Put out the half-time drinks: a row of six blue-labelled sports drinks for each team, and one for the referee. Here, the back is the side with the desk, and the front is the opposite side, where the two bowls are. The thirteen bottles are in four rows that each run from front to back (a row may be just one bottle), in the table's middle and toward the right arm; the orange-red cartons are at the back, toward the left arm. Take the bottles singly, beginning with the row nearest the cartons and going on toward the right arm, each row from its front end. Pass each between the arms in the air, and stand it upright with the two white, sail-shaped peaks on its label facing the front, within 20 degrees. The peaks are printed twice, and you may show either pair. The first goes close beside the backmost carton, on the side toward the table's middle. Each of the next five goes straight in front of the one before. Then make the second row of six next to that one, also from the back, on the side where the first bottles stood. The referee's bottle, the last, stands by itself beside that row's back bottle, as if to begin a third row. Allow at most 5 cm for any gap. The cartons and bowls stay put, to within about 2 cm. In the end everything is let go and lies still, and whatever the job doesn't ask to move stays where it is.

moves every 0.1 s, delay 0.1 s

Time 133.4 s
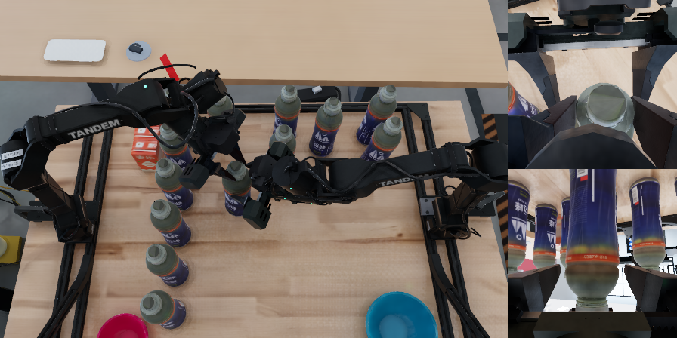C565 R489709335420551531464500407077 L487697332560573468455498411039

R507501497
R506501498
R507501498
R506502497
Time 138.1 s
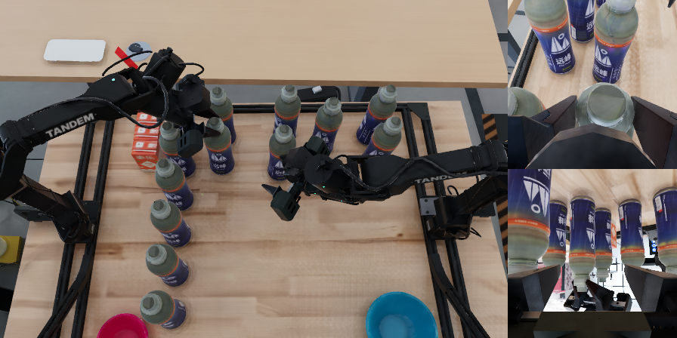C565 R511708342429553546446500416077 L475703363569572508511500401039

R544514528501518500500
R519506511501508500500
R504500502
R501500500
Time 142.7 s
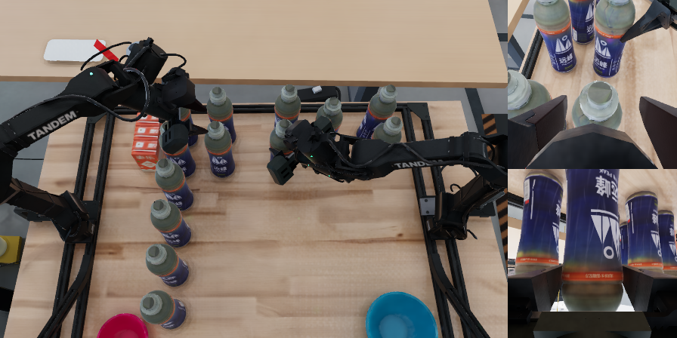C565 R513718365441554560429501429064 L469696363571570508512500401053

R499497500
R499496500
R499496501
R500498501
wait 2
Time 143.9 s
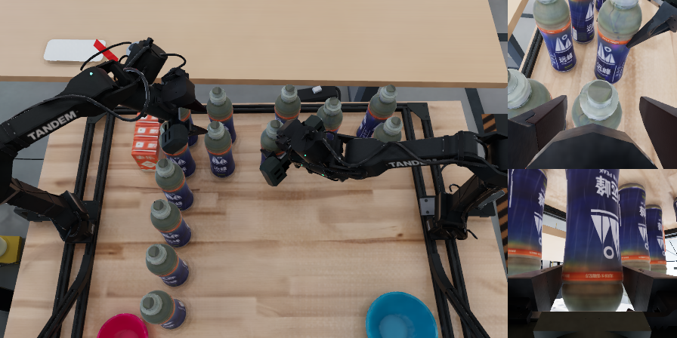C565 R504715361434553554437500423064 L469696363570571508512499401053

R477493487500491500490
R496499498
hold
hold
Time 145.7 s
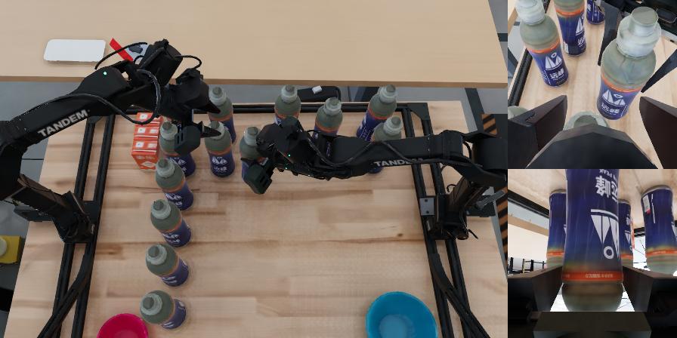C565 R495712357428553545447500415064 L485692357575567502503500400053

L530493484500504497500
L507499498
hold
hold
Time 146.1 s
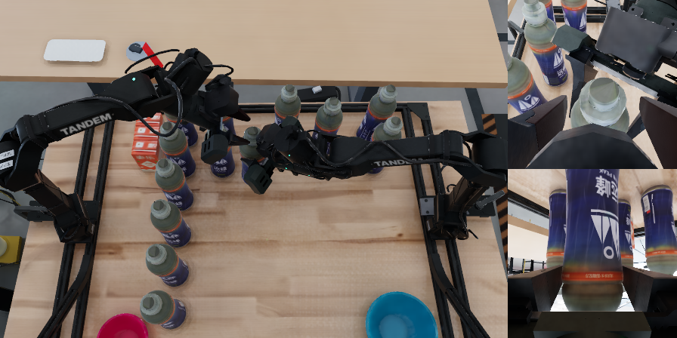C565 R495712357428553545447500415064 L493691353576565499499499400053

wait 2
L502502499
L505506499
L506508500
L506508500
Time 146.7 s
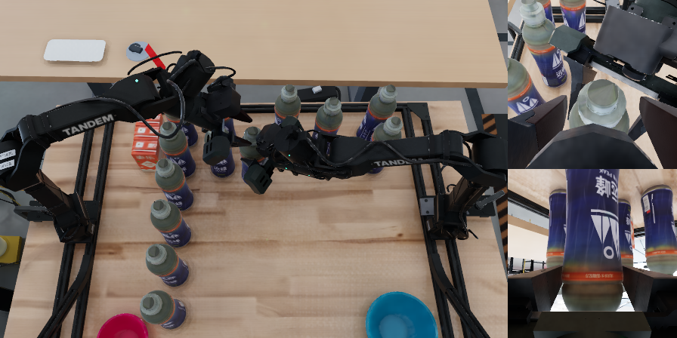C565 R495712357428553545447500415064 L494692353576565499499500400053

L506508500
L506507500
L505506501
L504505500
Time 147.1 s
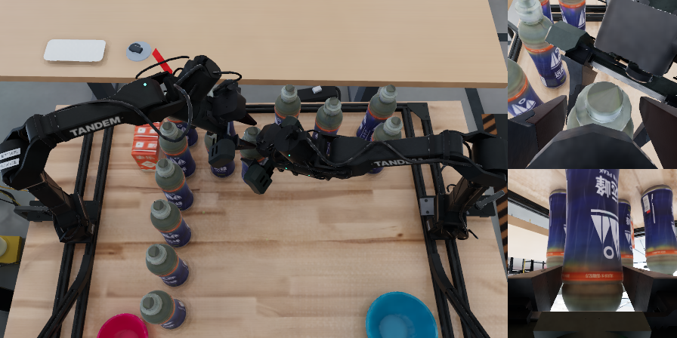C565 R495712357428553545447500415064 L496695353576565499499500400053

L502503500499500500460
L500501500499500499460
L500500500500500500460
L500500500500500500462
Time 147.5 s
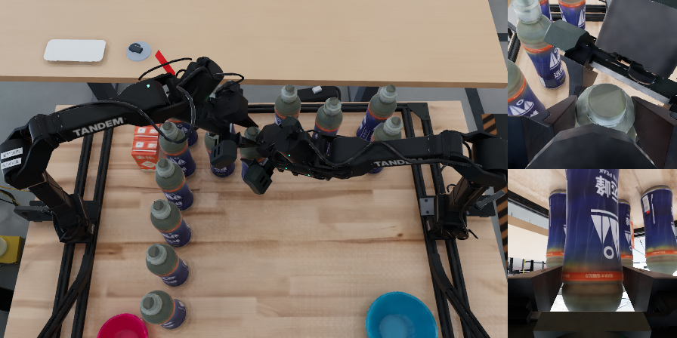C565 R495712356428553545447500415064 L497696353576564499499499400039

L500500500500500500462
L499500500500500500462
R500501500500500500514 L500499500
R500502500500500499514 L500498500500500499490
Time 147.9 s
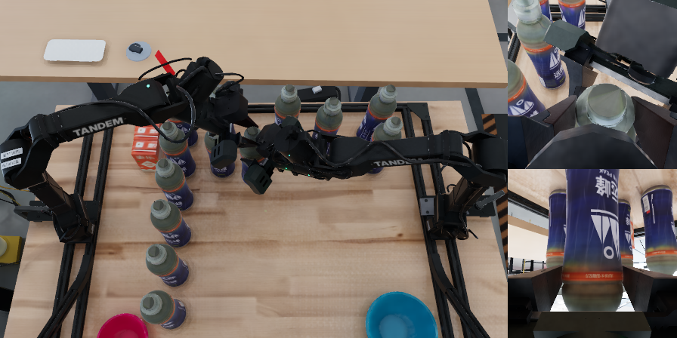C565 R495712356428553545447500415064 L497696353576565499499499400039

R505501498500500499512 L500498499
R508500495 L500497500
R510499494 L501494500
R509499494 L501495499
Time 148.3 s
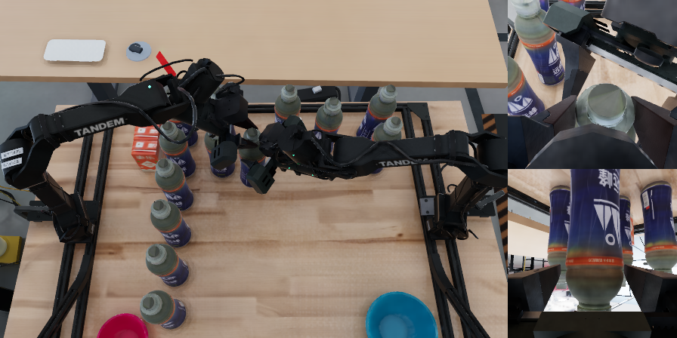C565 R497709355428552546447500415076 L497697353576565499499499400039

R506502496 L500496500
R506502496 L500497500
R507501496
R506501495
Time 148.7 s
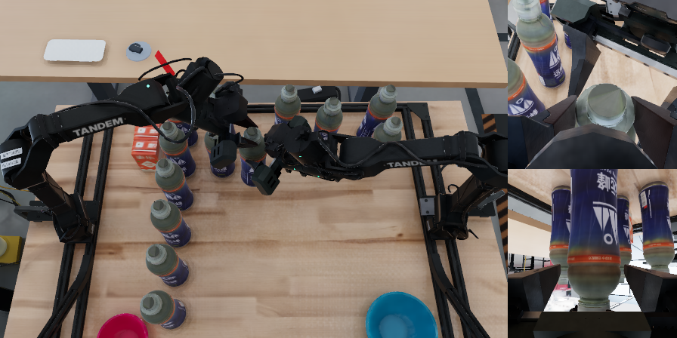C565 R499708354427552546447500415076 L497696353576565499499499400039

R505501496
R505502496
R506502497
R505503497
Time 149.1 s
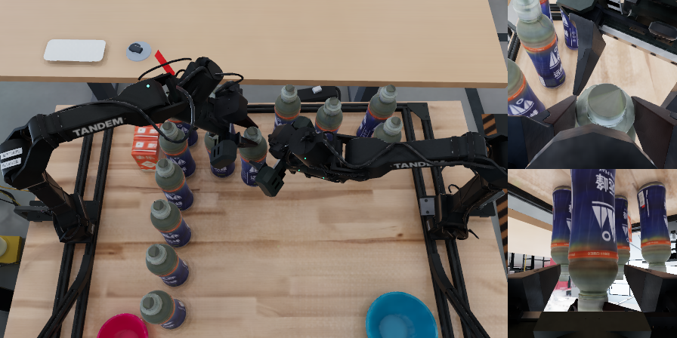C565 R501706353427552546447500415076 L497696353576565499499499400039

R504503497
R504503498
R504503497
R504503497
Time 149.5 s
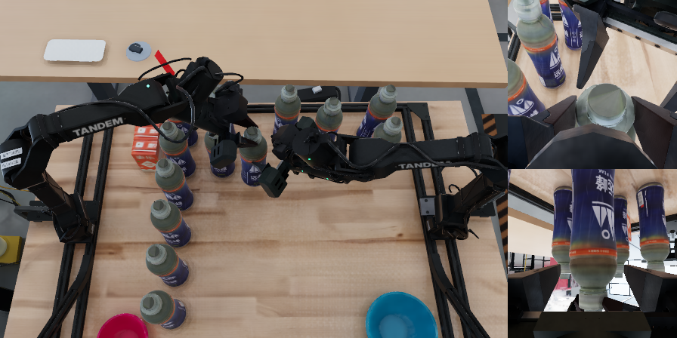C565 R502705352427551546447500415076 L497696353576565499499499400039

R503503498
R503504498
R503503498
R504503498
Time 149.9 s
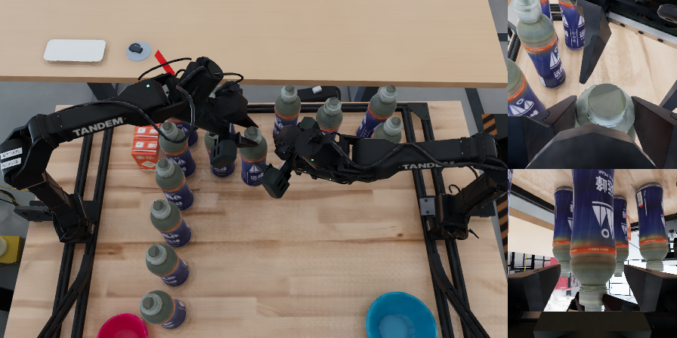C565 R504704351427551546447500415076 L497696353576565499499499400039

R504502497
R503503497
R504503498
R504503498
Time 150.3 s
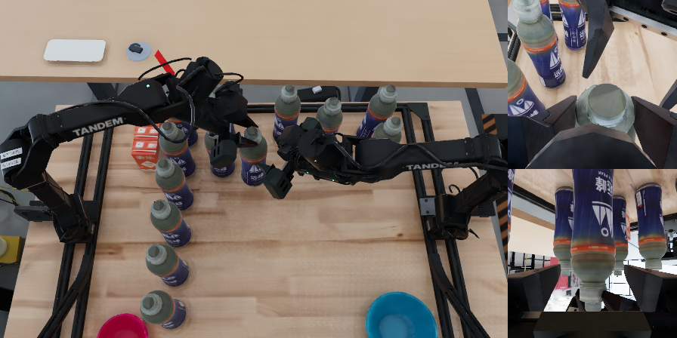C565 R505704350427551546447500415076 L497696353576564499499499400039

R502503499
R501505499
R501505499
R500505499
R500505499
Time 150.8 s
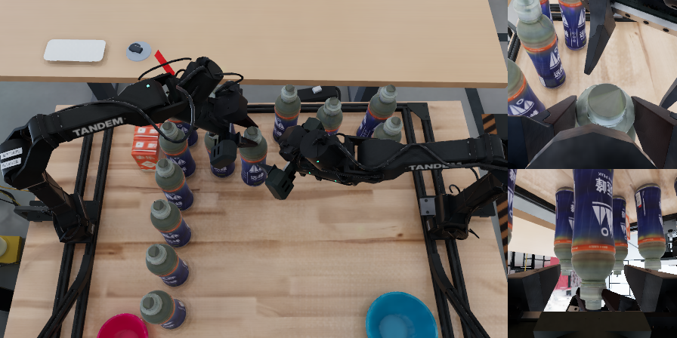C565 R505703350428552546447500415076 L497696353576564499499499400039

R500503500
R500503500
hold
hold
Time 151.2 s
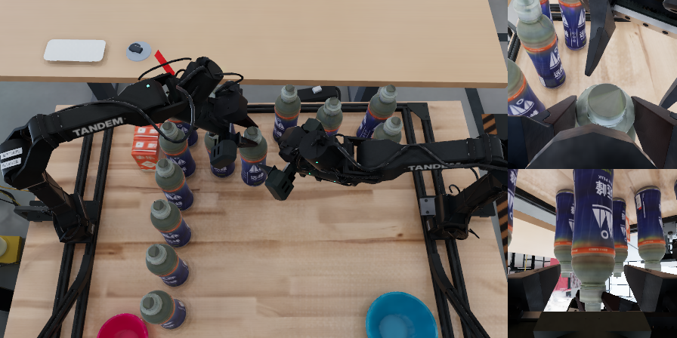C565 R505704350428552546447500415076 L497696353576564499499499400039

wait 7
L494502496501502501490
L478508487501509502490
L460515475501516502490
L450518467501520501490
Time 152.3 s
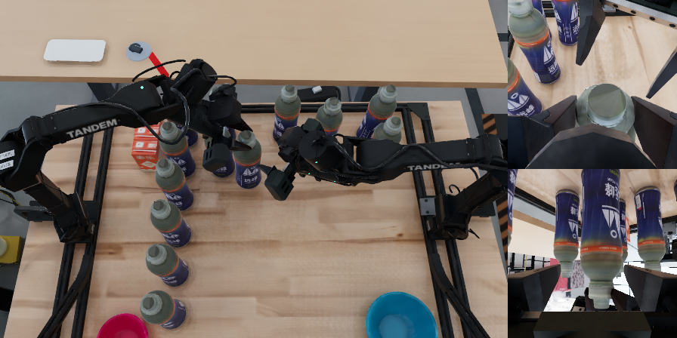C565 R505704350428552545447500415076 L491698349575565493491500400039

L453518468500519500490
L468511477500513500490
L486505490500505500490
L497501498
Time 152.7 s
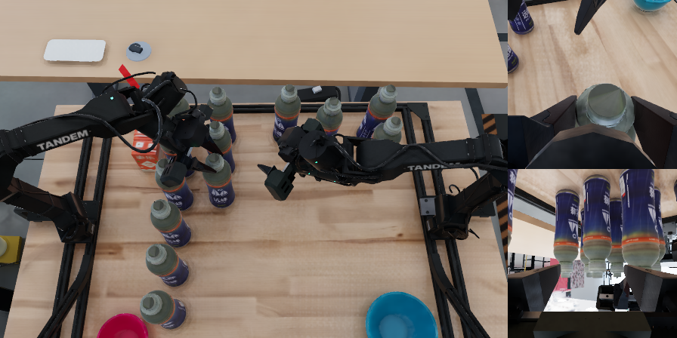C565 R505704350428552545447500415076 L474702339572565477470500405039

hold
hold
hold
R503499509500501499500
R510493531499504499500
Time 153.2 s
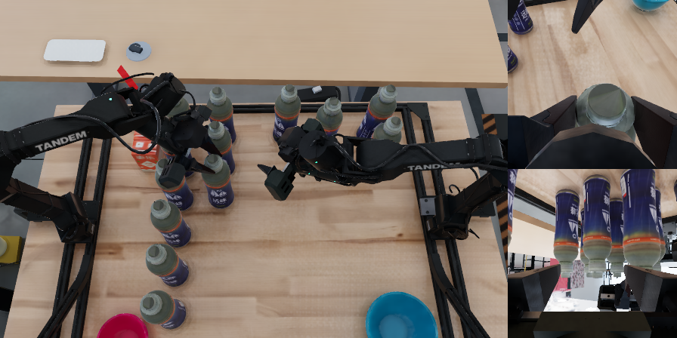C565 R505704350428553546446500416076 L474702339573565477470500405039

R521487558499507498500
R533481573500508498500
R540479572500508498500
R539482559500507499500
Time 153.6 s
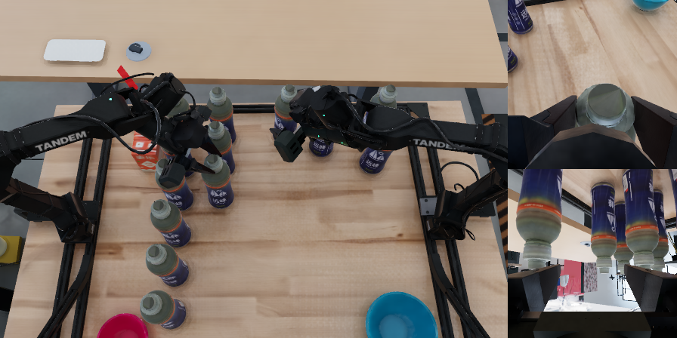C565 R515699373434555552438500421076 L474702339573565477470500405039

R528487538500505500500
R512493515
R502497502
hold
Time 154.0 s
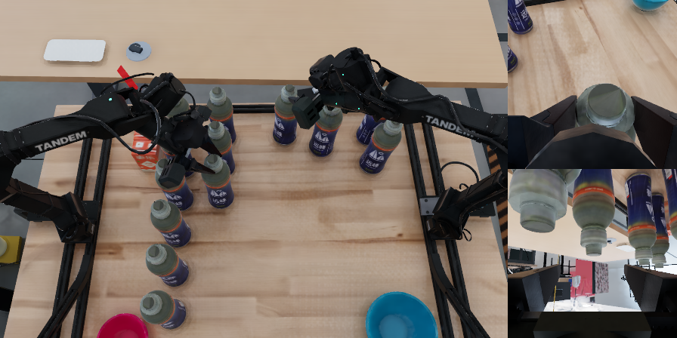C565 R524695387438556555434500425076 L474702339573565477470500405039

hold
hold
R498503502501500500486 L500504500
R495508505500500500486 L500509500
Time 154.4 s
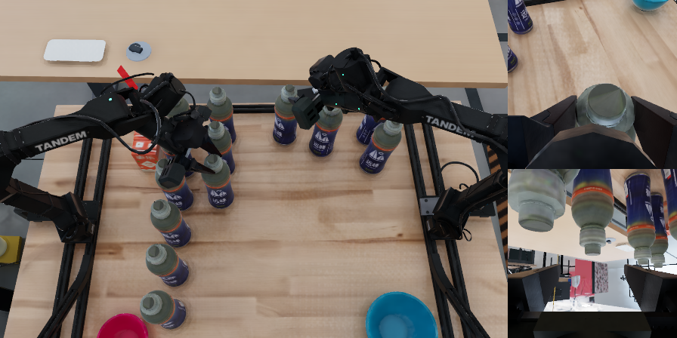C565 R524695386438556555434500425074 L474703339572565477470500405039

R494510506500500500491 L500512499
R494510505 L500511500
R494509505 L500508500
R494509505 L500505500
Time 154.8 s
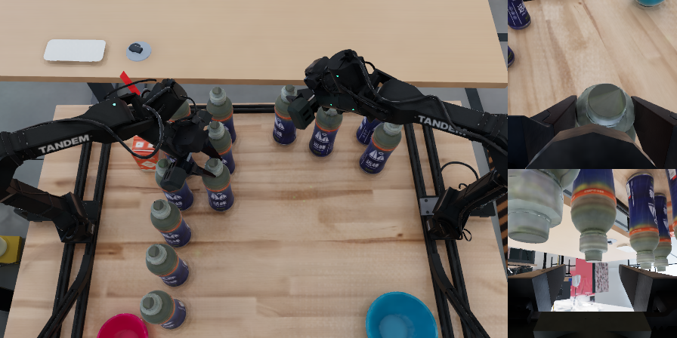C565 R522698389438555555434501425064 L474707339572565477470499405039

R494510505 L500503500500500500514
R494509505 L500502500500500501510
R495509505 L500502500500500501509
R495508505 L499503501
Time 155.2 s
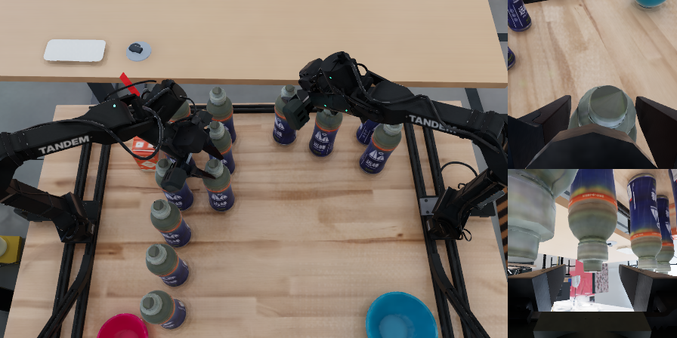C565 R520702390438555555434501425064 L475707339573564477470500405048

R494509504 L497501501
R494509505 L496499501
R495508504 L495495501
R497505503 L495494501
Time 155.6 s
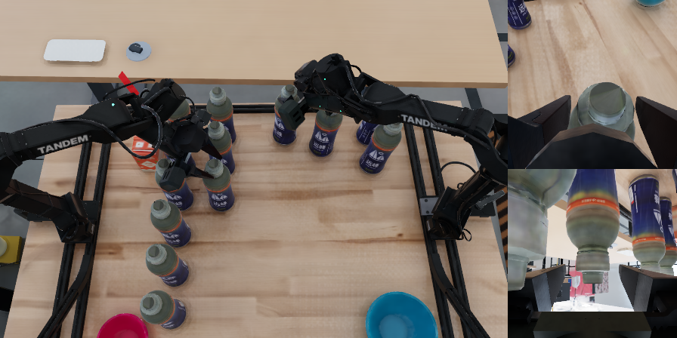C565 R518705392438555555434501425064 L474706339573565477470500405048

R499503501500500500460 L495495501
R499502500500500500460 L495496501
R500501501500500500460 L495495501
R500500500500500500463 L495496501
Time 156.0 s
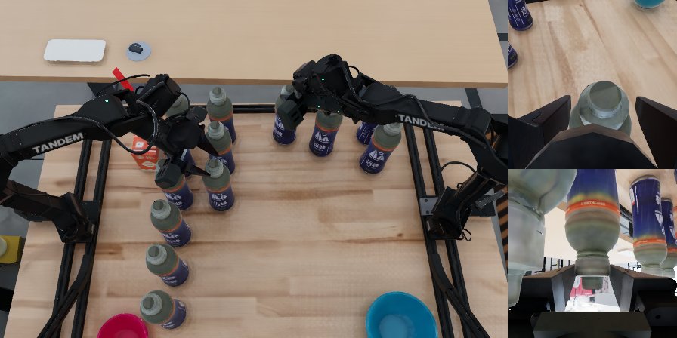C565 R517706393438555555434501425039 L472704339573565477470500405048

R500501500500500500463 L495495502
R499501500500500500463 L495496501
R500498500 L496496502
R500494500 L497497501
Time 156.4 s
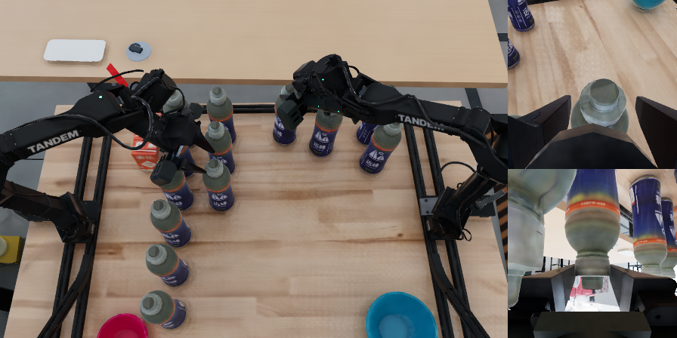C565 R517706393438555555434501425039 L470701340573565477470500405048

R500493500 L497497501
R500493500 L498499500
R500491500 L498499500
R500490501 L498499501
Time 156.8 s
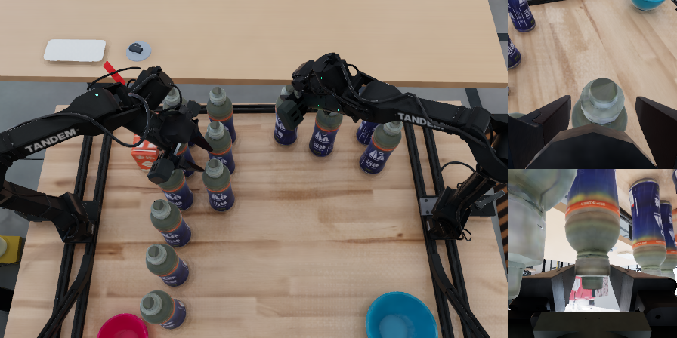C565 R517706393439557554434501425039 L469700340573565477470500405048

R499490501 L498499501
R499490500
R499490500 L498500500
R500491501 L498499501
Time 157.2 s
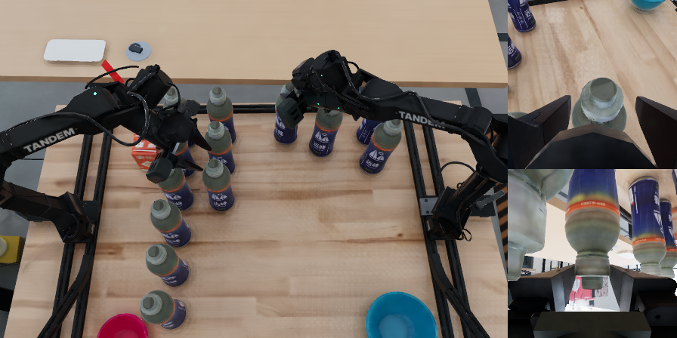C565 R517705393439558554434501425039 L469699340573565477470500405048

R500491501
R500487500 L500495500500500500531
R500482500 L500491500500500500531
R500485500 L500493500500500500520
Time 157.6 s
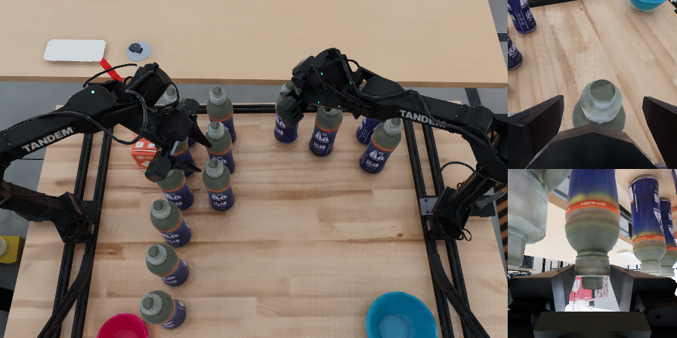C565 R517702393439558554434501425039 L468697341573564477470500405075

R500490500502500503490
R499494500
R499495500
R499494500
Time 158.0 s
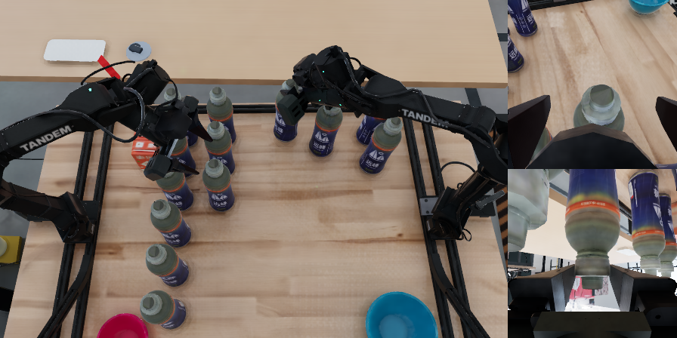C565 R517701393438557555434501425039 L468696341573564477470500405078

R499493500
R500496500
hold
hold
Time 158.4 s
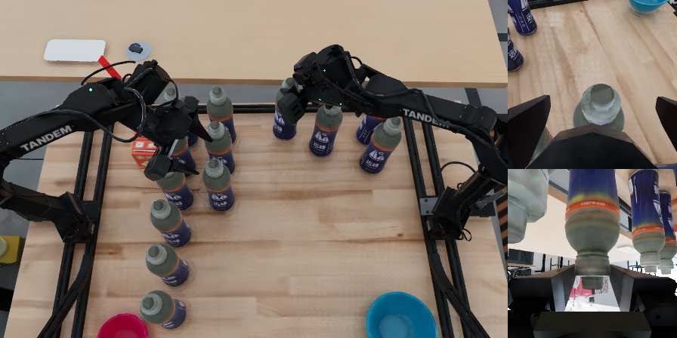C565 R517700393438556555434500425039 L468696341573564477470500405078

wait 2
R492499488500496499490
R473494458500485500490
R454490418499472500490
R449488388499463500490
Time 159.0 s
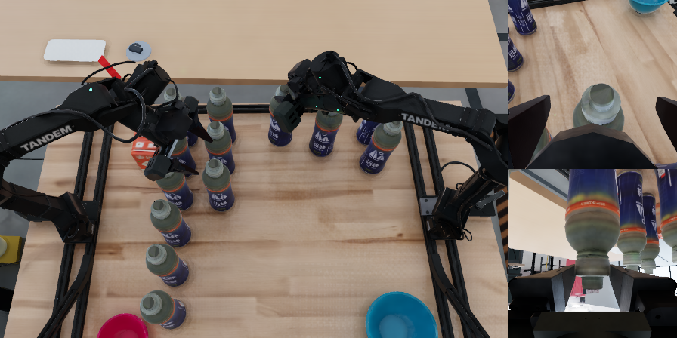C565 R507698378429556543449501414039 L468696341573564477470500405078

R458486377500461500490
R474488390500466500490
R488492427500478500490
R497497470500491500490
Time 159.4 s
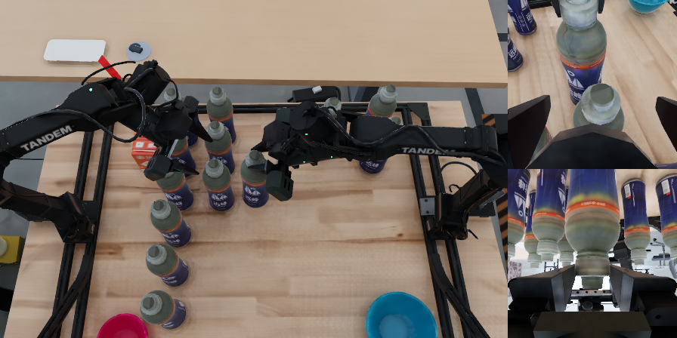C565 R495694335417556505493499400039 L468697341573564477470500405078

R500500496
R500499502
hold
hold
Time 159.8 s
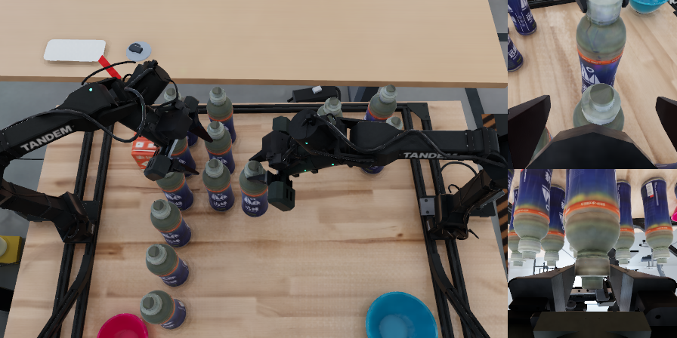C565 R495694335417556505493500400039 L468697341573564477470500405078

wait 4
L505500499500499502500
L517500497500496507500
L533502492500492513500
L543503488501488515500
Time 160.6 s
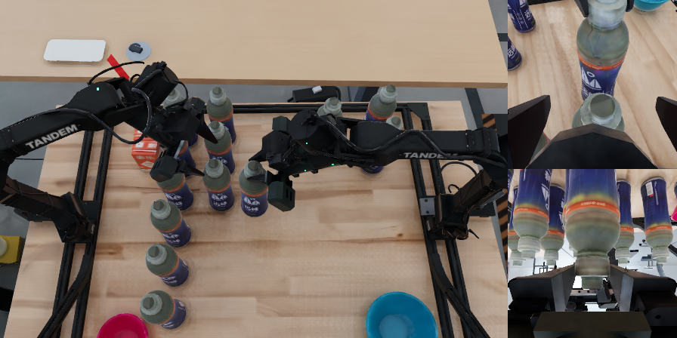C565 R495693335417556505493500400039 L473696339569569479473498404078

L546505482502487514500
L540503480503489511500
L526503485503492507500
L511502493501496503500
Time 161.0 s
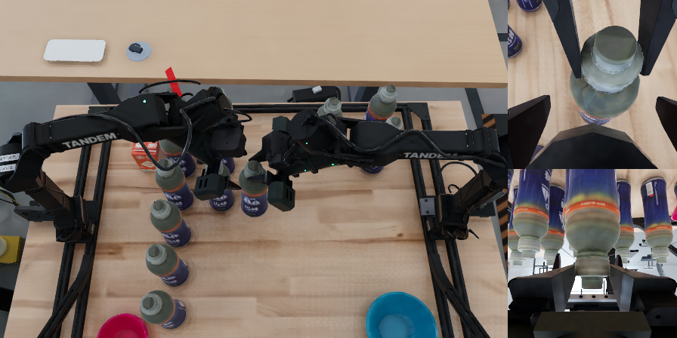C565 R495693335417556505494500400039 L491699332557582493489499401078

L503501499
hold
hold
hold
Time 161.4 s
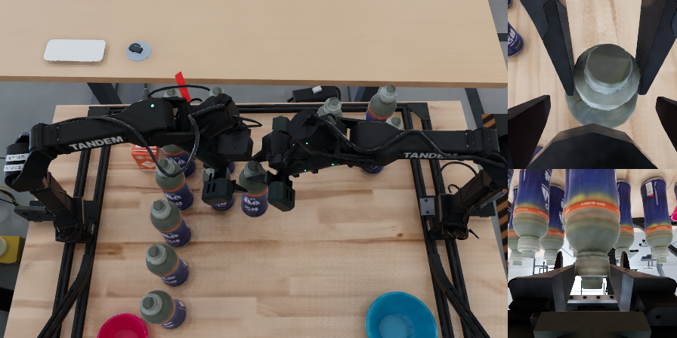C565 R495693335417556505494500400039 L492699332557582494490499400078

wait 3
L503504499
L506506499
L507509498
L507508499
L507509500
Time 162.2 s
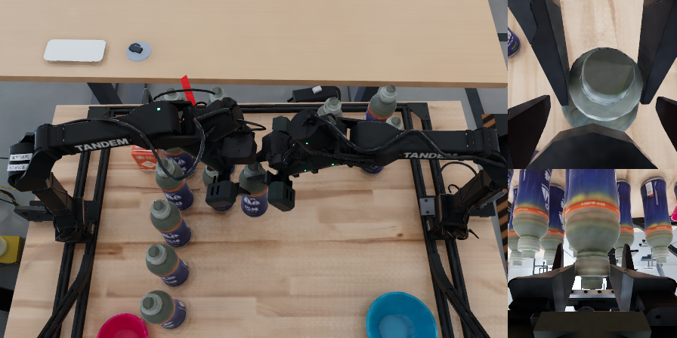C565 R495693335417556505494500400039 L494701331556582493490499401078

L507509500
L506507500
L504505500
L501503500500500500460
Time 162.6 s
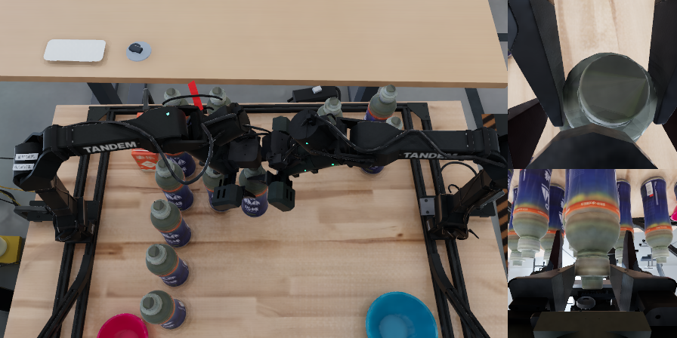C565 R495693335417556505494500400039 L496704331556582494490499401078

L500501500500500500460
L500500500500500500460
L501499500500500499460
L500499500500500499460
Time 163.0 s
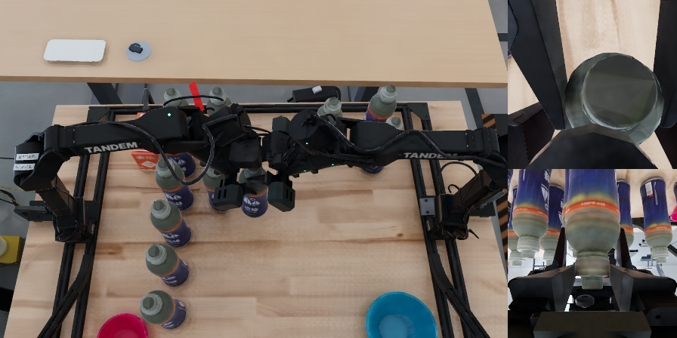C565 R495693334417556505494500400039 L496705331556582494490499400063

L500500500500500500460
R500503500500500499514 L500498500
R500504500500500499511 L501497499500500499490
R502500499500500499509
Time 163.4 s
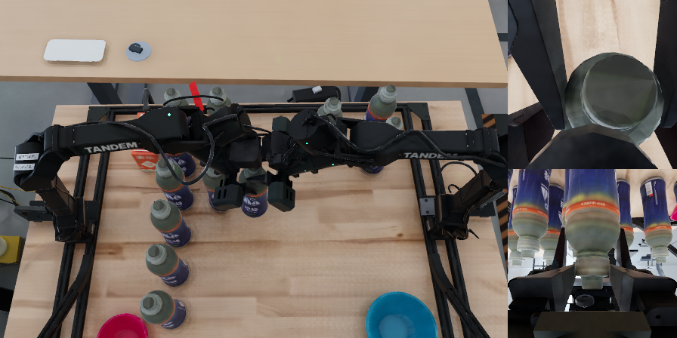C565 R495693334417556505494500400043 L496705331556583494490499400063

R505498499 L500498501
R506497499 L501497501
R505498500 L501496501
R505499500 L501497500
